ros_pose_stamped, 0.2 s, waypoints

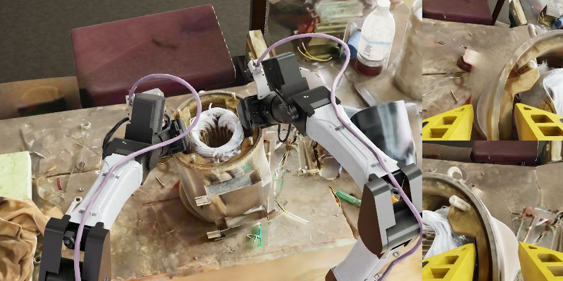R 367 -96 262, 68 26 -68, 29 -95 -8, 37. L 349 86 233, 74 -31 -60, -10 -93 36, 37. Camera -599 120 1261, 66 -9 -74, -13 -99 0
right_pose: {position: {x: 0.3674, y: -0.0964, z: 0.2618}, orientation: {x: -0.909, y: -0.120, z: -0.388, w: 0.093}}
right_gripper: {position: 0.0371}
left_pose: {position: {x: 0.3491, y: 0.0861, z: 0.2332}, orientation: {x: 0.893, y: 0.028, z: 0.408, w: 0.188}}
left_gripper: {position: 0.0373}

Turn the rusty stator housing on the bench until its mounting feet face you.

right_pose: {position: {x: 0.3634, y: -0.0967, z: 0.2512}, orientation: {x: -0.918, y: -0.126, z: -0.366, w: 0.088}}
right_gripper: {position: 0.0000}
left_pose: {position: {x: 0.3442, y: 0.0824, z: 0.2217}, orientation: {x: 0.901, y: 0.022, z: 0.390, w: 0.188}}
left_gripper: {position: 0.0000}
